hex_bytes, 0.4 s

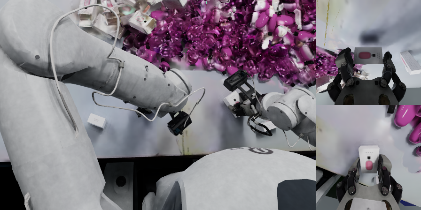R 394 814 141, -16 96 21, 81 1 58, 51. L 88 800 132, -5 100 5, -75 0 -66, 87. Camera 852, 14 98 16, 99 -14 0

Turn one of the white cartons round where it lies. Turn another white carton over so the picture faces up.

7F48427D48D08014F49949047667D7812B696E74AB
